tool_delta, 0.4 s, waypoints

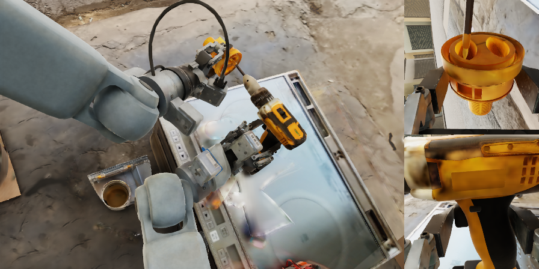R 272 525 236, 82 10 56, 56 -2 -83, 57. L 150 493 393, 64 33 69, -19 94 -27, 62. Camera 863, 18 91 37, 98 -20 0

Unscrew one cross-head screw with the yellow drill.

R500500500500500500499 L514504496499503499459
